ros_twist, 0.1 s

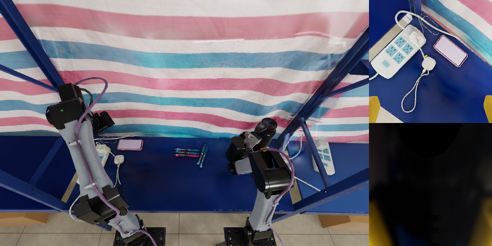R 404 -328 131, 50 -87 -6, -87 -50 4, 90. L 316 395 334, 41 21 -89, 61 -78 10, 93. Camera -71 71 876, 62 -2 -78, 0 -100 3

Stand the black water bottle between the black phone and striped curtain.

right_twist: {linear: {x: 0.006, y: 0.005, z: -0.151}, angular: {x: -0.01, y: -0.03, z: 0.03}}
right_gripper: {position: 0.071}
left_twist: {linear: {x: 0.000, y: 0.000, z: 0.000}, angular: {x: -0.01, y: -0.01, z: 0.02}}
left_gripper: {position: 0.093}
